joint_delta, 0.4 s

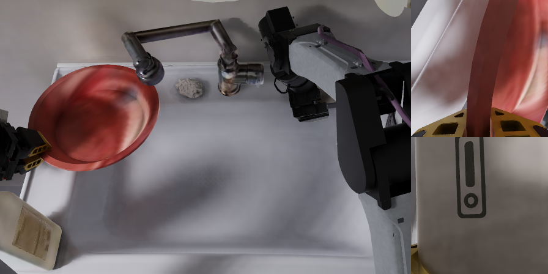R joints 17 137 105 -46 30 100, 500 -165 7, 32 -43 -84, -95 -13 -29, 88. L joints 42 118 75 -52 44 0, 338 376 37, 42 -56 -71, 51 -50 70, 13. Camera 5 2 705, 48 8 -88, 4 -100 -6

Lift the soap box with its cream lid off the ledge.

R500483503481493499459 L505491513507534509487
